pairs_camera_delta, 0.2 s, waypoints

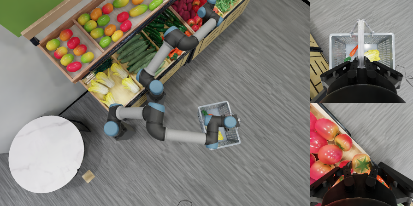R 484 -759 1663, -1 41 91, -1 91 -41, 56. L 555 163 1326, 26 14 96, 20 96 -20, 17. Camera 1839, 0 -20 -98

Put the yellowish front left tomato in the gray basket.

R: position x=+25 y=+22 z=-10 rotation rx=+0.1 ry=+2.1 rz=+2.7 grip=-40 | L: position x=+0 y=+0 z=+0 rotation rx=+0.0 ry=-0.1 rz=+0.0 grip=-17
